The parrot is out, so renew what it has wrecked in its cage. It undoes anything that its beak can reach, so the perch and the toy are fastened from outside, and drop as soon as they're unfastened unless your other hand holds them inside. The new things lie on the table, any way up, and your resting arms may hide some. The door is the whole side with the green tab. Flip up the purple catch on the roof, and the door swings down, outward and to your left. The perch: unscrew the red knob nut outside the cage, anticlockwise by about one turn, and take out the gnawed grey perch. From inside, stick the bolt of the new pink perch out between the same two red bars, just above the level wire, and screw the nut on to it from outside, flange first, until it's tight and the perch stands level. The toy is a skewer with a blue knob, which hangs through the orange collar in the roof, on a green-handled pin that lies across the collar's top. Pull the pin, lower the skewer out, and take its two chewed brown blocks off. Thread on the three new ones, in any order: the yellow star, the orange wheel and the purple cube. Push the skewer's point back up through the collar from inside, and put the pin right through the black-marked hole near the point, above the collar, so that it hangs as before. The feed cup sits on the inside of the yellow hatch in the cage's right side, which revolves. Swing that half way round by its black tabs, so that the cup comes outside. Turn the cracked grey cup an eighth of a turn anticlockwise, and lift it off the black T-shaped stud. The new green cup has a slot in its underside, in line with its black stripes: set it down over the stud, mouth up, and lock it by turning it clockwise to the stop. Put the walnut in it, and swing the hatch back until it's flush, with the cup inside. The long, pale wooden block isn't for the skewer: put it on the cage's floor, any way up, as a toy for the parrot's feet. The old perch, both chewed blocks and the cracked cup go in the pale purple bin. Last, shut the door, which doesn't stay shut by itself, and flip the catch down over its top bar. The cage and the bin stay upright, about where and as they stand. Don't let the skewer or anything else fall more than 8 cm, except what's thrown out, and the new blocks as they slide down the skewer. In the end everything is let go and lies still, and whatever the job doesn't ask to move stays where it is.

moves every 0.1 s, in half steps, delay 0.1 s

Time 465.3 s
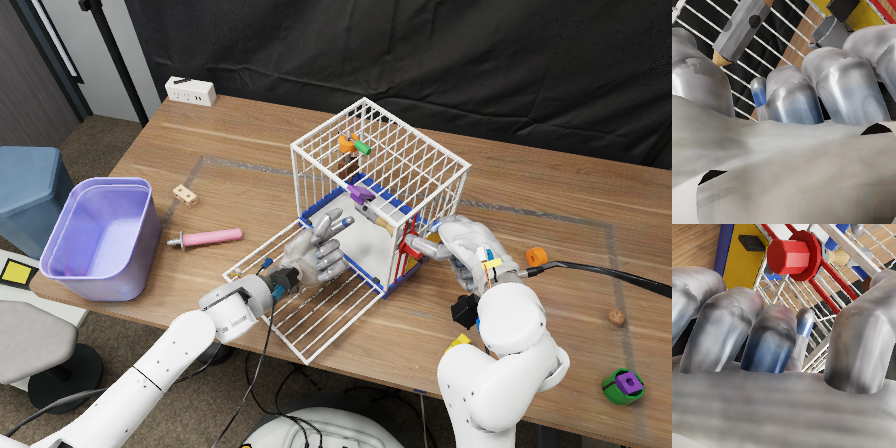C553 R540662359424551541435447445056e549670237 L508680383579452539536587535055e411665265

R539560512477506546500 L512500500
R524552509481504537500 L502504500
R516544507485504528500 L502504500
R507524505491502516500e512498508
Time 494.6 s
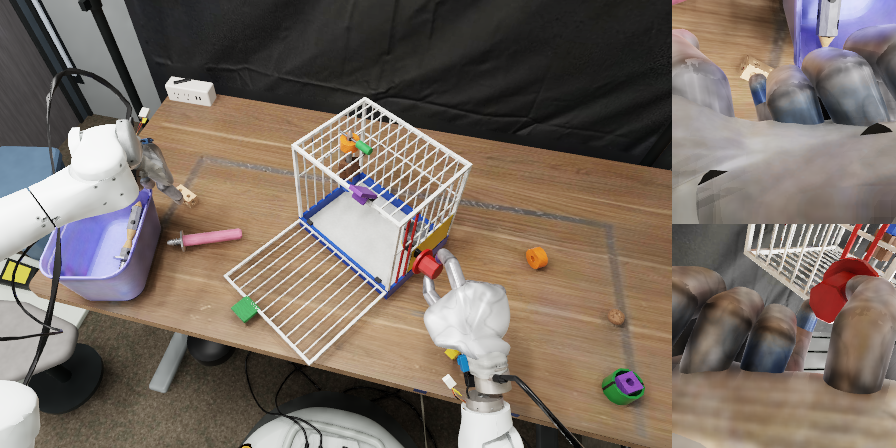C553 R544672351468530590457580458028e556666207 L420687403505598483444516581053e383616305

L601606475501556545500
L586604474501550543500
L553584479501534533500
L533564483501522522500
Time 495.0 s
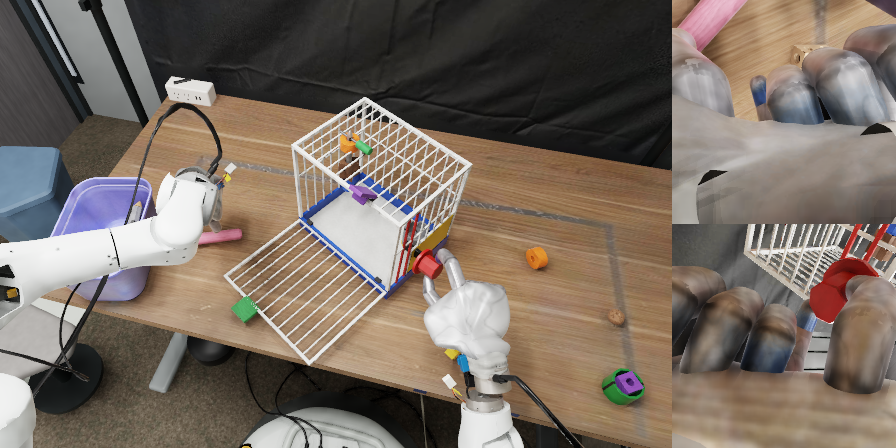C553 R544672351468530590457580458028e556666207 L436706400471595490472502596054e392623311

L511532494500510512500
L505514495
Le499508496
hold
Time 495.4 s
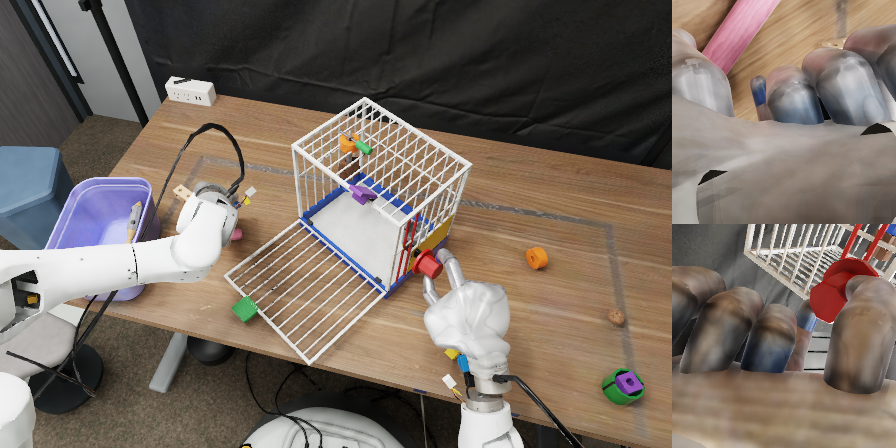C553 R544672351468530590457580458028e556666207 L438709399465593492476499597054e395626312

hold
hold
hold
hold
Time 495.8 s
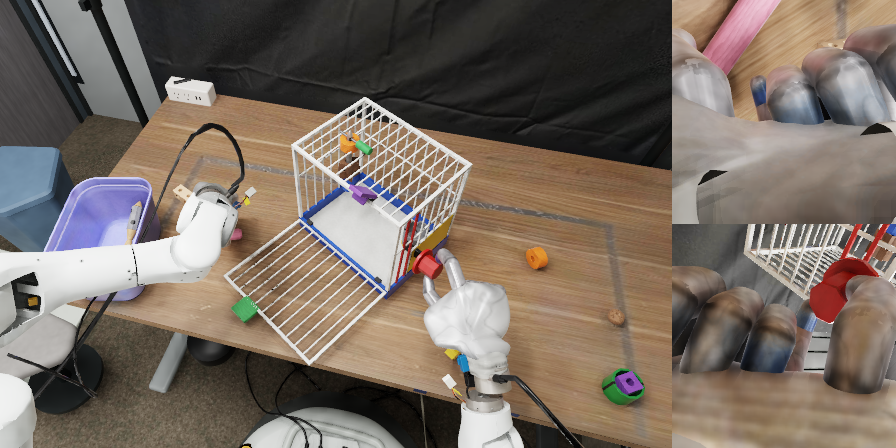C553 R544672351468530590457580458028e556666207 L438710399465593492476500597054e394626310

hold
L490508502501504496493
L480520502500506492493
L469528498500504492492
L471530498501502494494
L475528497
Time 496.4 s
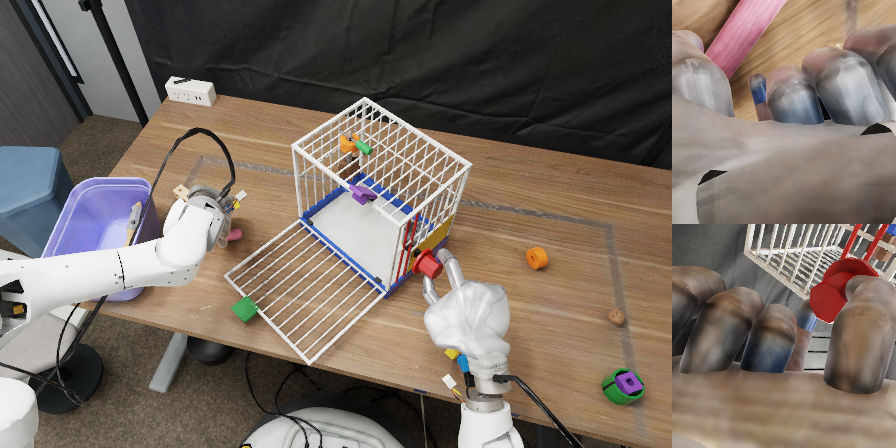C553 R544672351468530590457580458028e556666207 L435714400471595494480500598044e391627308

L479526496
L487516497498500502460
L493506497498500502460
L500502500500500500481
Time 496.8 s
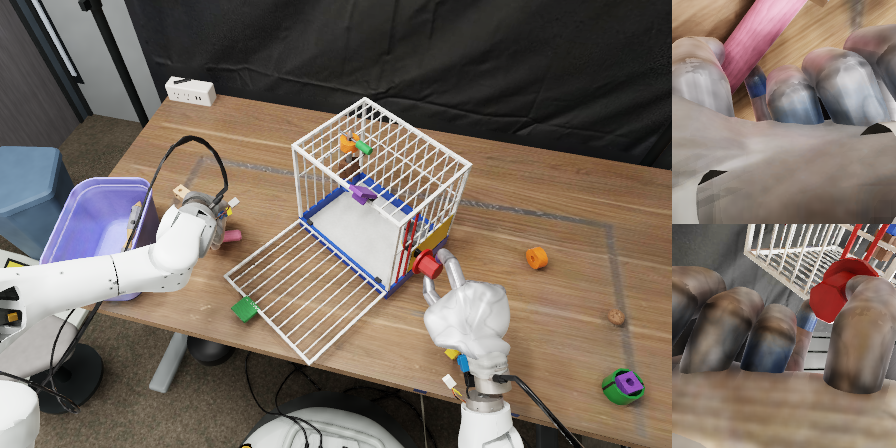C553 R544672351468530590457580458028e556666207 L432717399470595493480501598021e390628306

L500500500500500500481
L500500500500500500481
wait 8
L500480500
L500458500
L510440500497496484490
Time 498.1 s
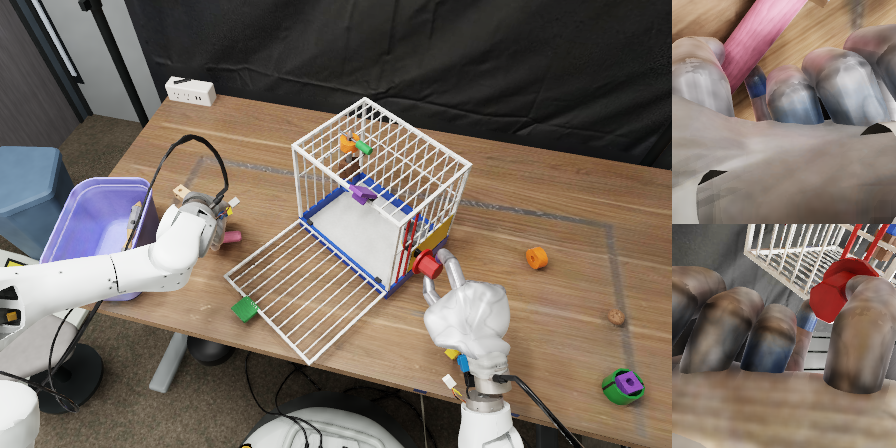C553 R544672351468530590457580458028e556666207 L433715398470595492480502598021e389626306

L520434500492492469490
L528430498489486455490
L536432495485482446490
L540440488481478439490
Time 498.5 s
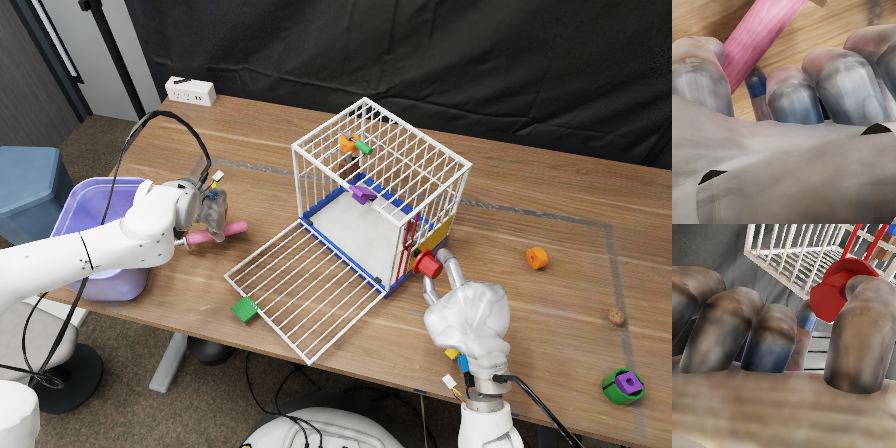C553 R544672351468530590457580458028e556666207 L441704394503598478475522594021e384620303

L540444488480474435490
L536454486481472441490
L531462483482472444490
L533472481484474450490
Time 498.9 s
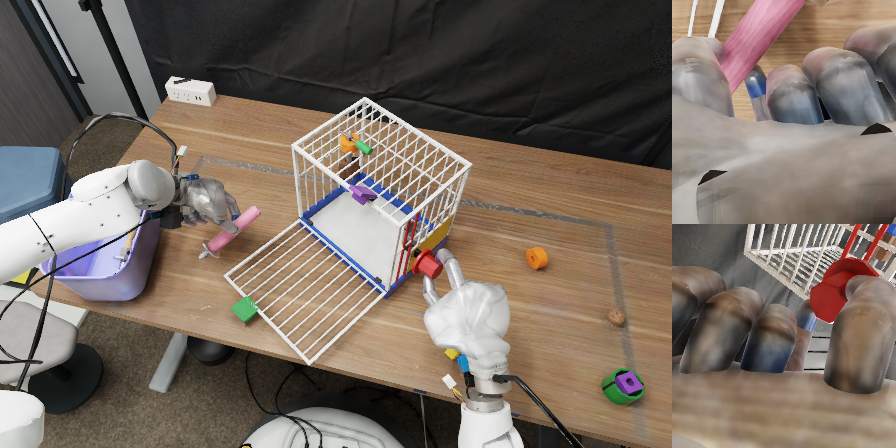C553 R544672351468530590457580458028e556666207 L452694390551580469475548584021e379619297

L529480482484474454490e490526463
L534484479482474455490e492534463
L541486473480472453490
L547488470480470451490
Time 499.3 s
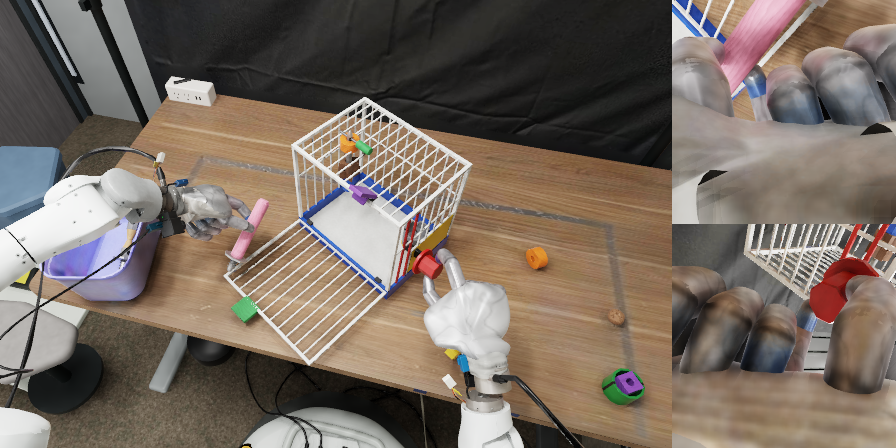C553 R544672351468530590457580458028e556666207 L461689385580554472480567572021e377624290

L551486471479468449490
L561486467474464446490
L568486463472460443490
L574484464471458441490
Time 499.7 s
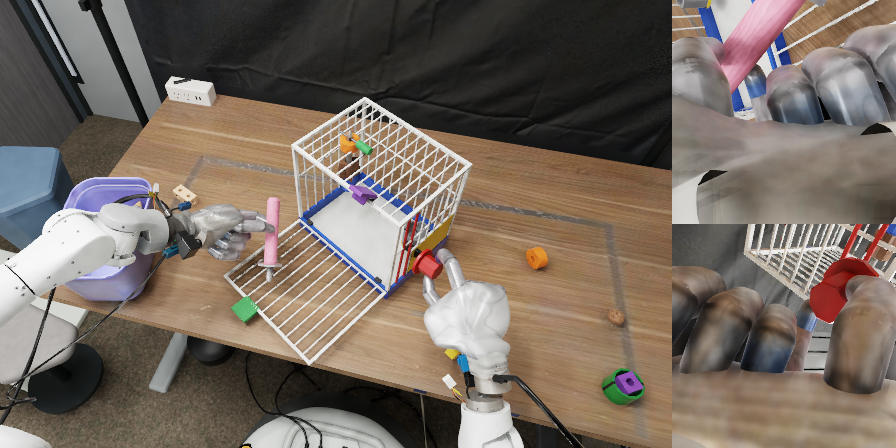C553 R544672351468530590457580458028e556666207 L473684380599514490493583555021e379634280

L576486464469458441490
L579484467469456441490
L584480472467456441490
L586480482468460445490
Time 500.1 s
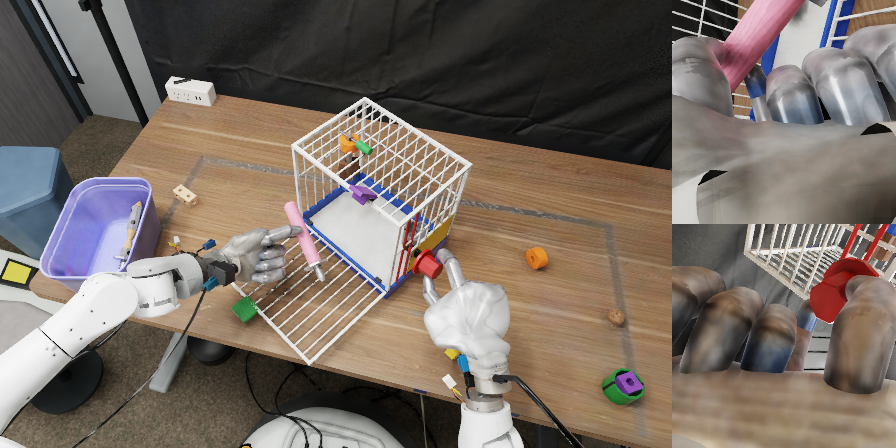C553 R544672351468530590457580458028e556666207 L488680376594475523515592537021e389651267

L586478492472464453490
L581484516483478469490
L575488536492490483490e580538522
L568492559499496494490
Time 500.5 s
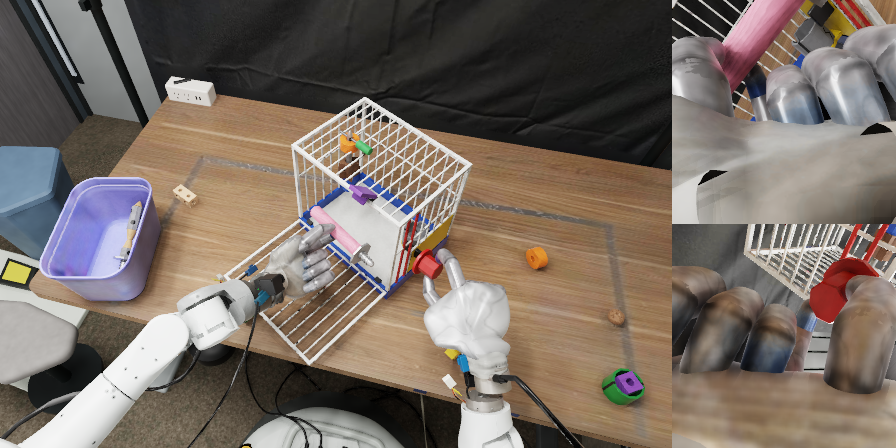C553 R544672351468530590457580458028e556666207 L503678378581460543530591528021e405662263

L571490567
L561490557
L546490546
L526494525
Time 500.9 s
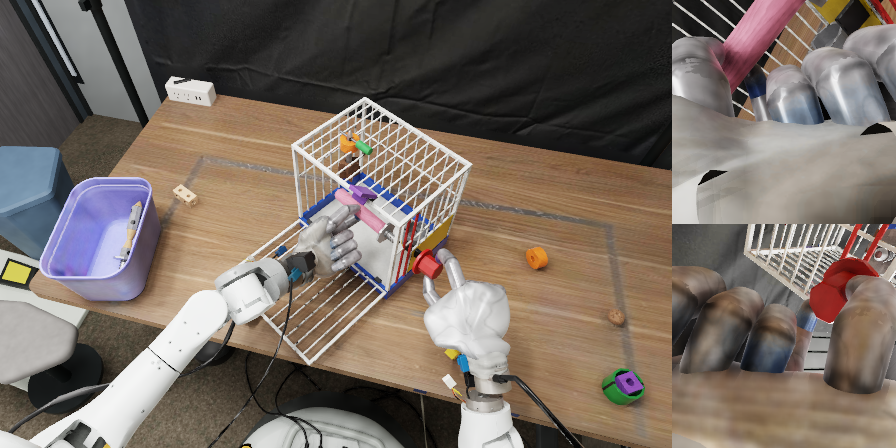C553 R544672351468530590457580458028e556666207 L514677389580459543531591529021e415665271

L510496510
hold
hold
hold
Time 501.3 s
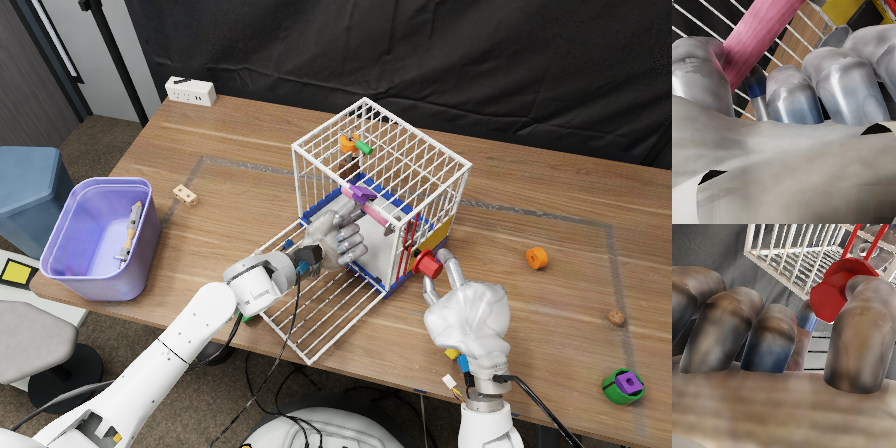C553 R544672351468530590457580458028e556666207 L516677390580459543531591529021e417665273

L504500491500496500490
L508500480500492498490
L516502470499494496490
L518504470
L517502476
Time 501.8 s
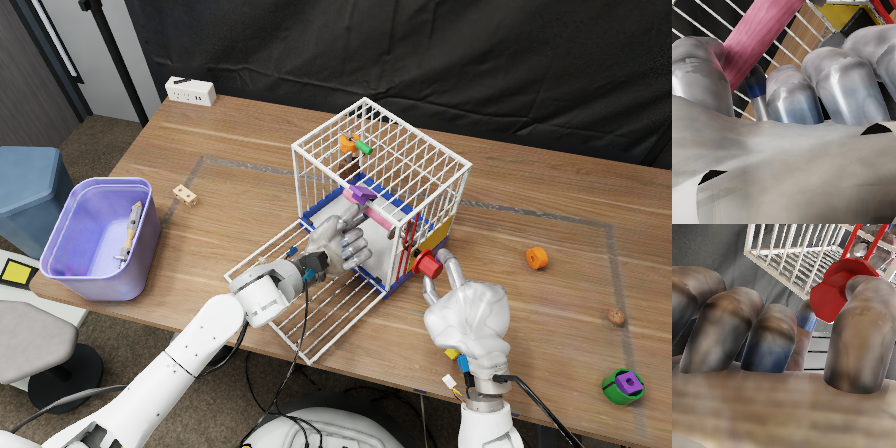C553 R544672351468530590457580458028e556666207 L518677386578458546530590530021e419666270

L516500480
L517502482
L515502483
L508500490
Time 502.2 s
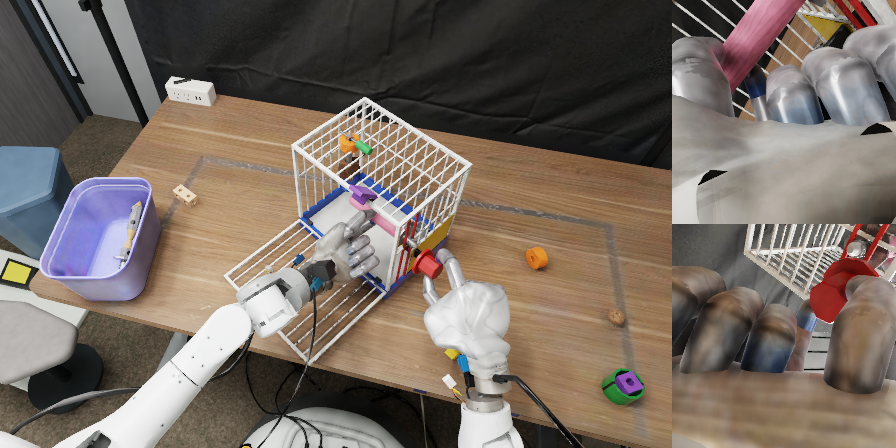C553 R544672351468530590457580458028e556666207 L521678383578458546530590530021e420667268

L503500495
hold
hold
R507512515505498503490
R512524530508498509490
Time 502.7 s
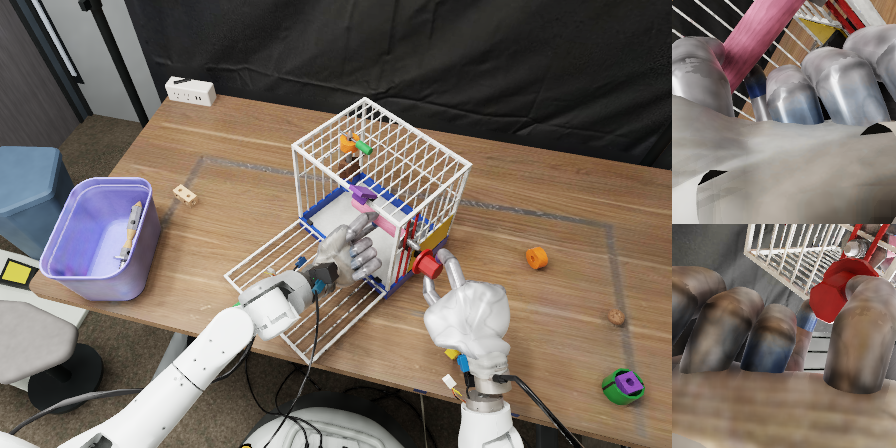C553 R545673351467529590457580459028e556667210 L521678382578458546531590530021e420667267

R515528542510498510490
R511526543511498512490
R501516535506498507490
R487504527
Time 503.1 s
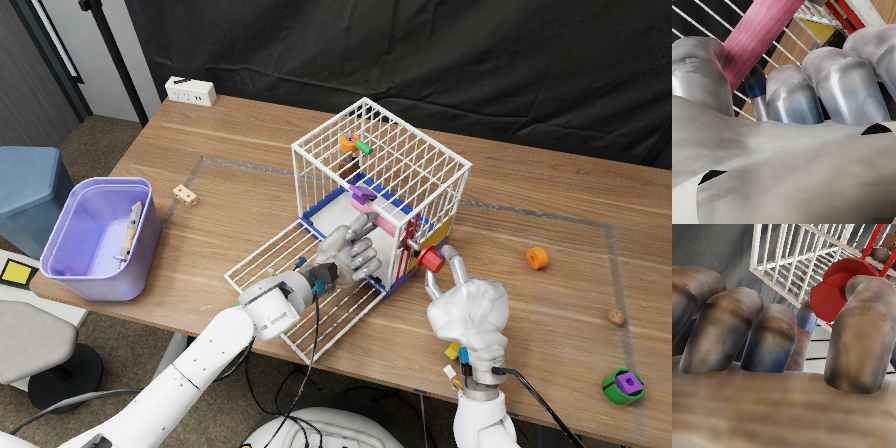C553 R547678358464521591452579462028e557669220 L521678382578458546531590530021e420667267

R482496520
R483496518
R485498515
R487498515e481504516
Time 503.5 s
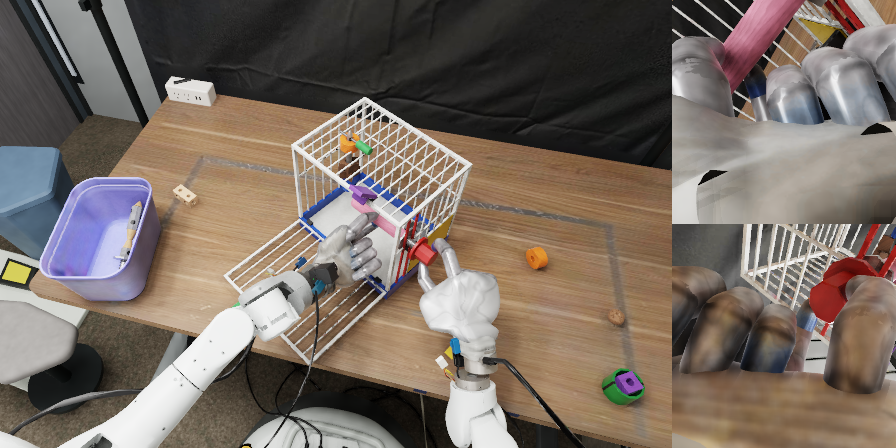C553 R544678361464521591452579463028e555670224 L521678382578458546531590530021e420667267

R492498510e484504512
R499500504
hold
hold
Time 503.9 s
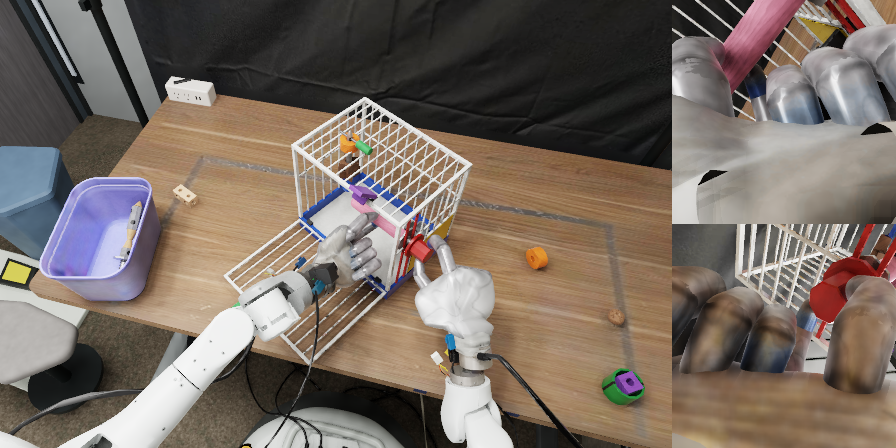C553 R543677362464521591452579463028e553670224 L521678382578458546530590530021e420667267

hold
R499500504491500508490
R497500505483500518490
R496500501480500521490
R498502498479500519490
R498502498490500510490
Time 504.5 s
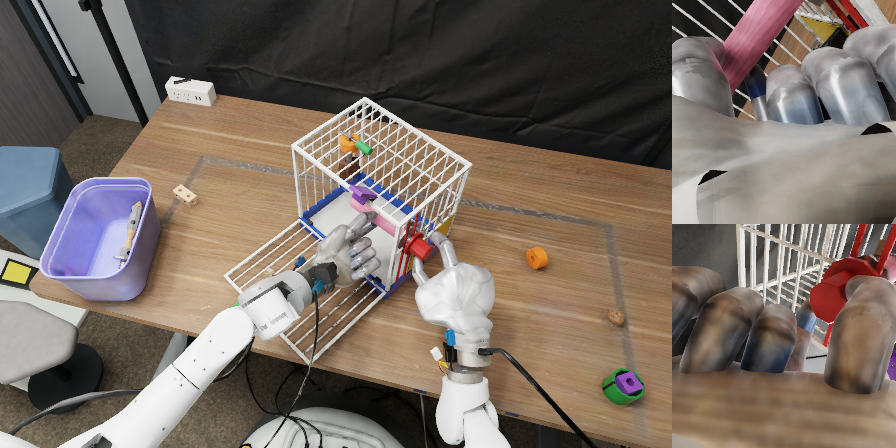C553 R543677363461527588442567453028e550670221 L521678383578458547530590530021e420667267

hold
hold
hold
hold
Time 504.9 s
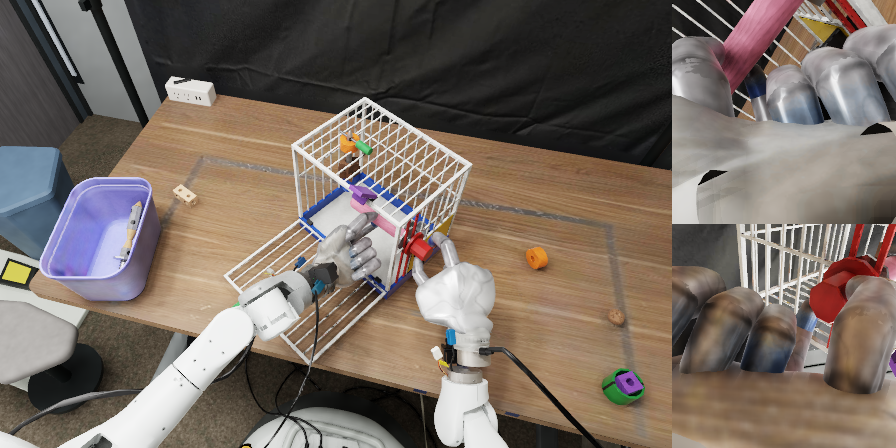C553 R543677363461527588441565453028e548669218 L521678382578458547530590530021e420667267

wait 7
R498500500488500511490
R498500500476500521490
R500498498468500531490
R499496496463500536490 L504500497
R499496496461500537490 L504500497
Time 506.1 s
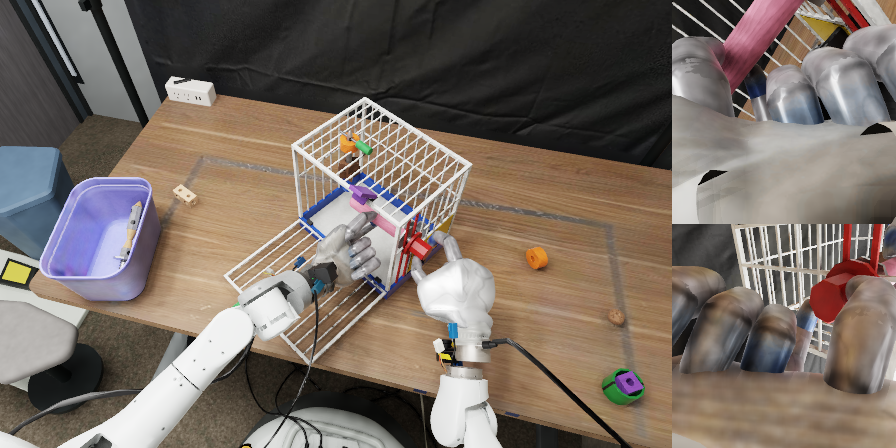C553 R542678364453537580429539441028e542668213 L520678383578458547530590530021e420667267

R501494496463502536490 L504498497
R501494496472502530490 L504498497
R502494498478502523490 L504498497
R500496500482500520490
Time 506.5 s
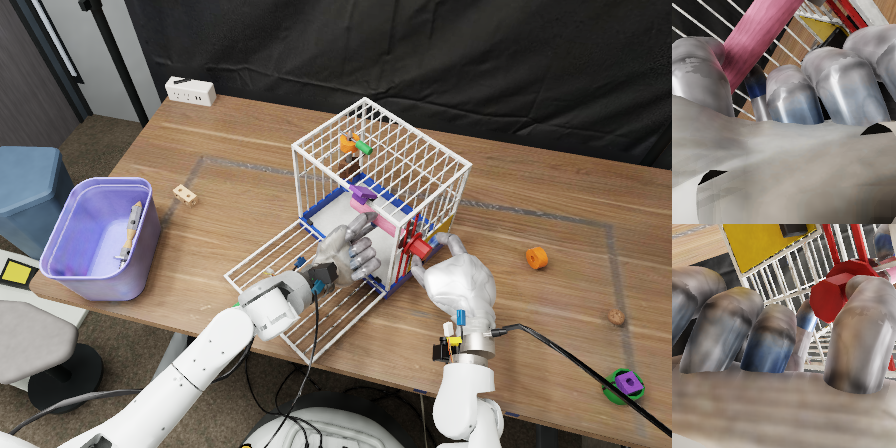C553 R542678363445543572424509436028e534667210 L521678382578458547530590530021e420667267

R500494500482500520490e502500502
R500496500482500520490e509502504
R500494500482500520490
R500494502480500521490
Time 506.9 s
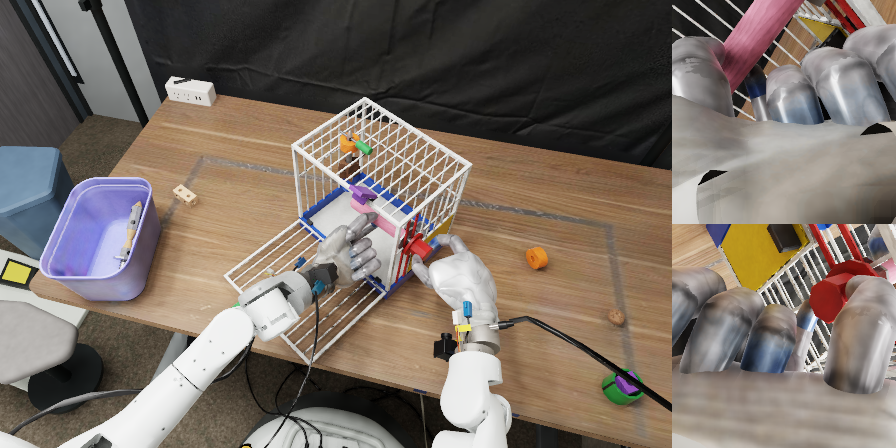C553 R542678363438544565424488436028e532667211 L521678382578459547530591530021e420667267

R500494502480500521490
R500494502480500523490e514508526
R500494502479500525490e523510530
R501494504476500523490
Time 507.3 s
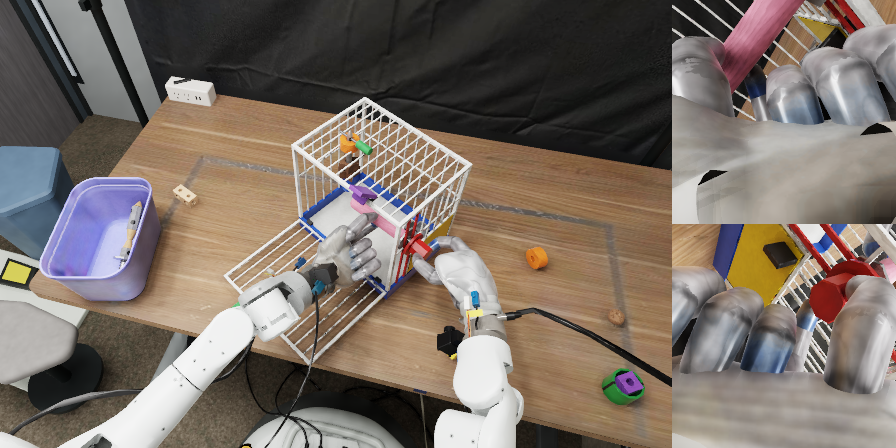C553 R542678363431543558428466440028e532668217 L521678382578459547530591530021e420667267

R501494504475502526490
R501494504472502530490
R501494504469500535490e541510579
R501494506470500533490e551508579
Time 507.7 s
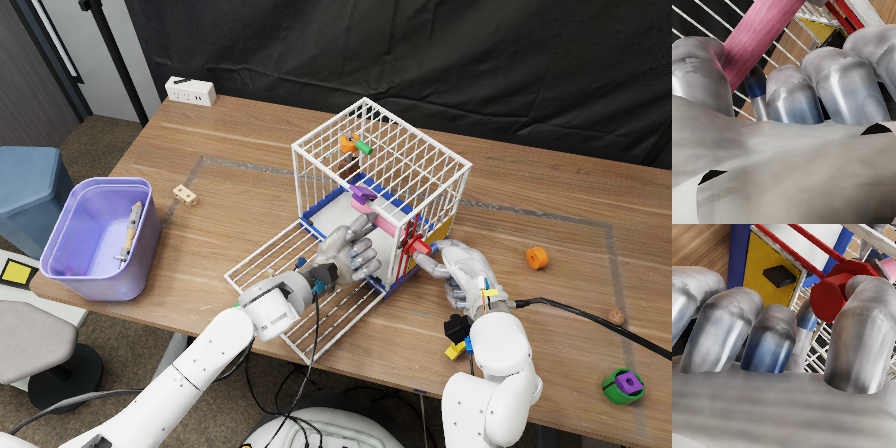C553 R542678363422539550438440450028e535669228 L521678382578458547530590530021e420667267

R504494507473500528490
R504494507487502515490
R504496507
hold
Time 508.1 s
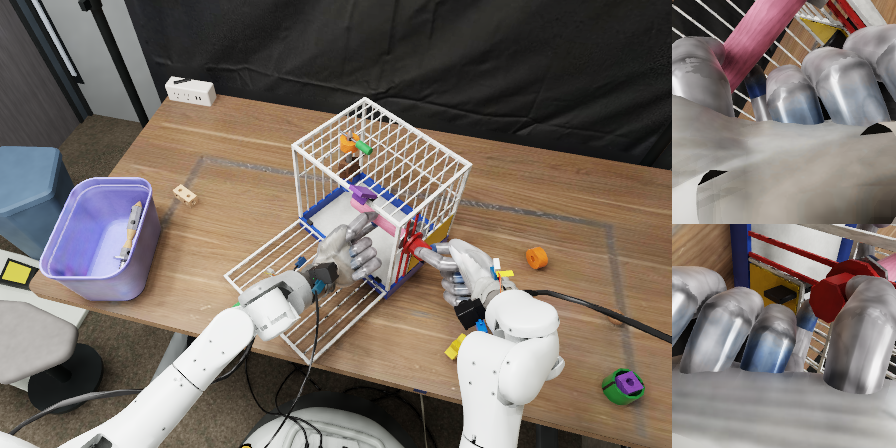C553 R542678363418535545446427458028e542670238 L521678382578458547530590530021e420667267

hold
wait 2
R502500502500500500520
R502500502500500500520
R502500502500500500515
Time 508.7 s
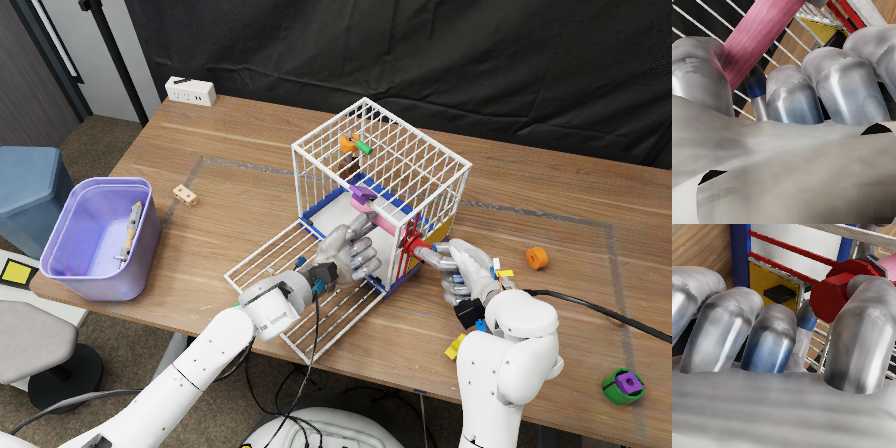C553 R542678364418535545446427458041e541670238 L521677382578458546531590530021e421667267

R504496501 L495506503
R504498501 L495506503
L496506503
L496506503
R505498495507500494508 L496504503
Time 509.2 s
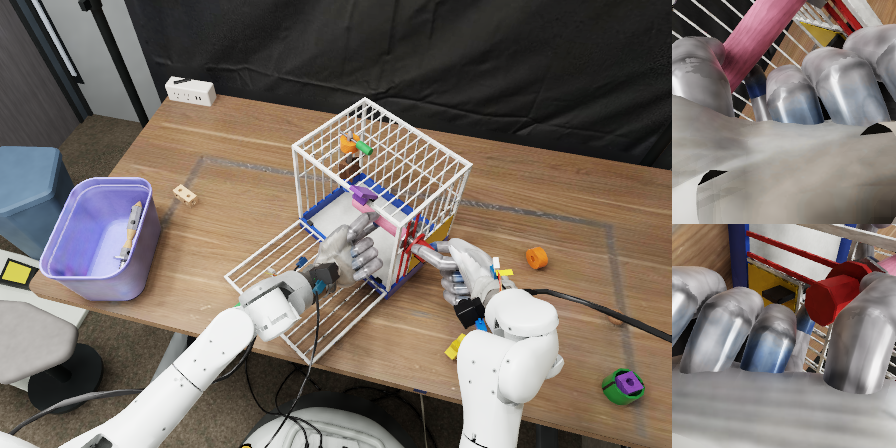C553 R542678364418535545446427458043e541670237 L521677382578458546531590530021e421667267

R508500490514500487508 L496502503
R508506488527498472500 L496502503
R504508489539496459500 L496502503
R499512486550494445500
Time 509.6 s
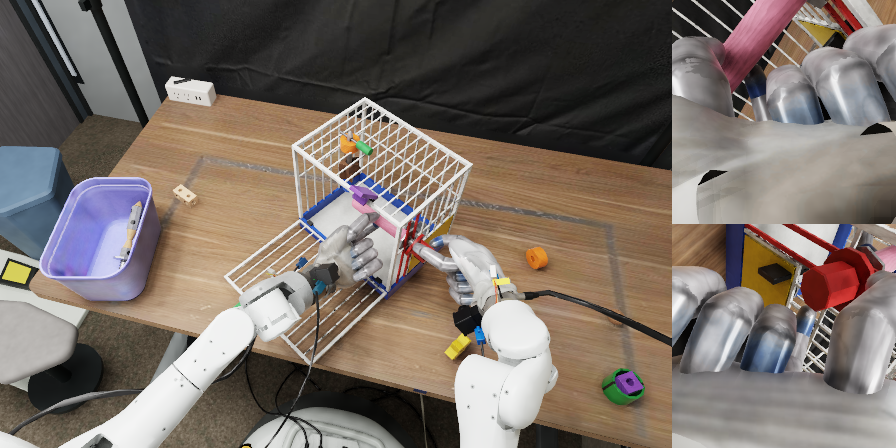C553 R544675364425540552434450444050e539670226 L521678382578458546531590530021e421667267

R497518486556494435500
R493528485556494433500
R491530486556494433500
R490528490555494431500
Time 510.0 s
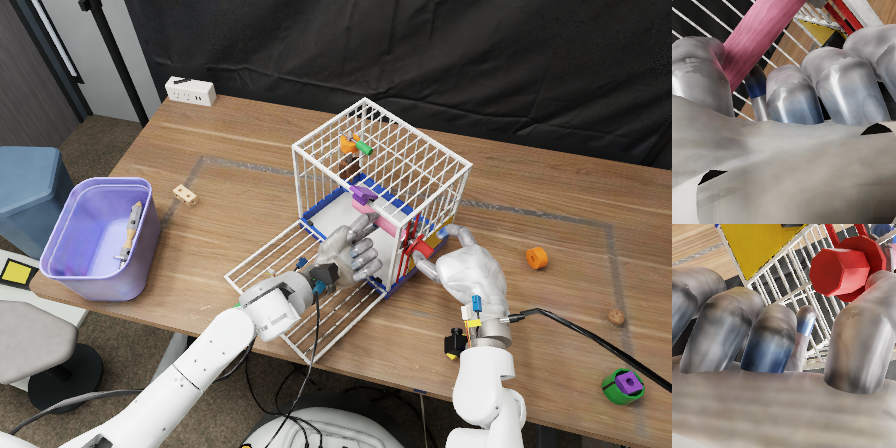C553 R545674363446545571426515434050e544668210 L521678382578458546531590530021e421667267

R491526494555494431500
R492520500549494441500
R496516503541496451500
R499512504530498465500
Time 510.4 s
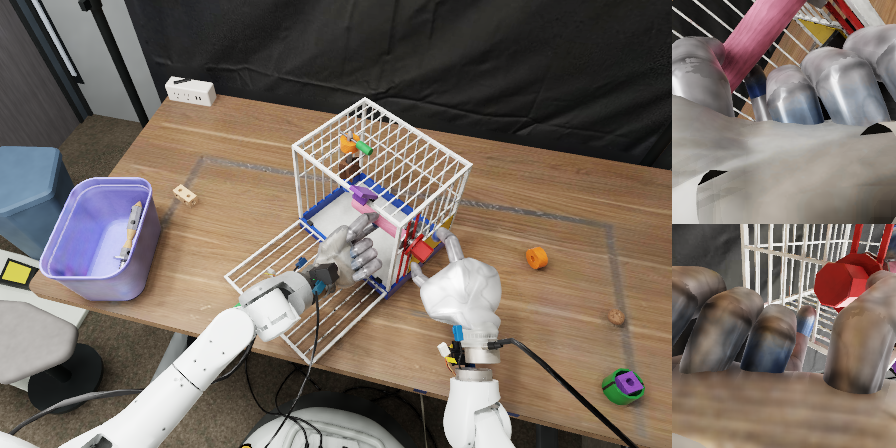C553 R544677362463536586447567449050e555668213 L521678382578458546531590530021e421667267

R499508504519500476500
R498506502508500488500
R500504502
hold
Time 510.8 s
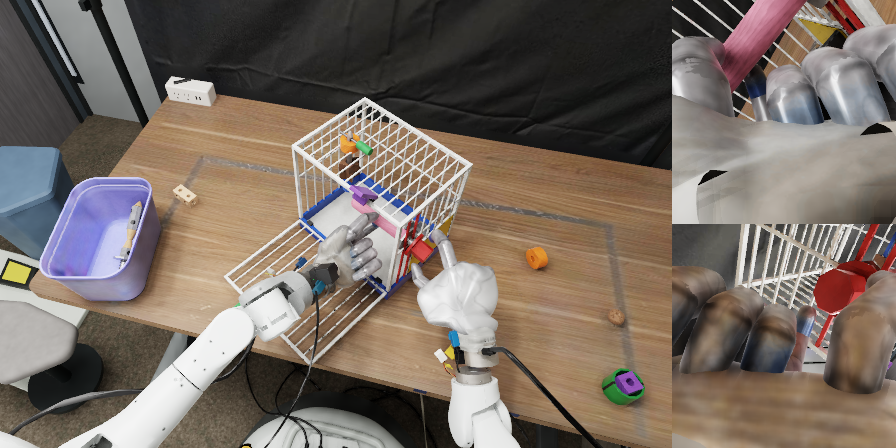C553 R544677362467533588454577455050e558668218 L521678382578458546531590530021e421667267

hold
hold
R496504503500500500490
R493508508500500500490
R495504505500500500463
